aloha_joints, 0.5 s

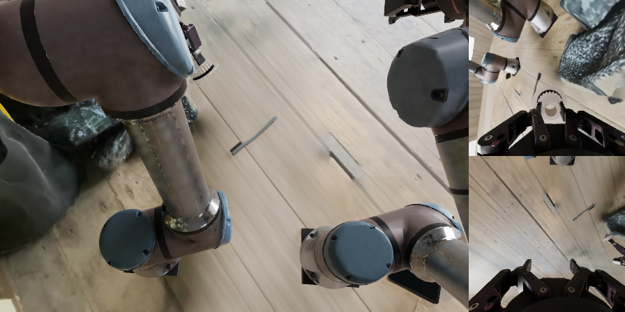R joints -71 -54 -111 -78 81 15, 378 -283 433, 47 -1 -88, -2 100 -2, 87. L joints -72 -112 -93 -103 70 57, 485 148 144, -45 -52 -73, 33 66 -67, 43. Camera -43 -3 859, 34 4 -94, 6 -100 -2
[-1.250, -1.961, -1.627, -1.805, 1.223, 0.994, 0.49, -1.242, -0.951, -1.935, -1.366, 1.421, 0.270, 1.00]

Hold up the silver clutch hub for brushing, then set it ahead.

[-1.240, -1.975, -1.604, -1.840, 1.211, 1.009, 0.04, -1.242, -0.951, -1.935, -1.366, 1.421, 0.270, 1.00]
